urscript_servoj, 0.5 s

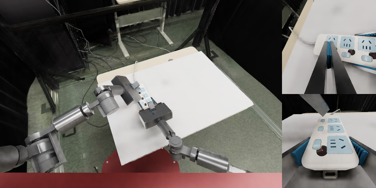R joints 111 -94 18 59 -54 -38 -90, 429 -28 16, 83 36 -43, 40 -92 0, 69. L joints -109 -99 147 -80 4 57 -3, 487 16 60, 52 -43 -74, -79 -58 -22, 0. Torso joints 48. Base. Camera 62 0 687, 53 0 -85, 0 -100 0
servoj([1.9398, -1.6350, 0.3057, 1.0223, -0.9352, -0.6618, -1.5631]) # right
rq_move(18) # right
servoj([-1.9083, -1.7258, 2.5678, -1.3899, 0.0622, 0.9999, -0.0574]) # left
rq_move(255) # left
set_torso([0.048])
set_base([0.000, 0.000, 0.0000])

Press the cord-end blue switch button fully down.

servoj([1.9398, -1.6350, 0.3055, 1.0223, -0.9352, -0.6618, -1.5615]) # right
rq_move(70) # right
servoj([-1.8855, -1.6503, 2.6194, -1.5253, -0.1564, 1.0056, 0.2365]) # left
set_base([0.000, 0.000, 0.0004])
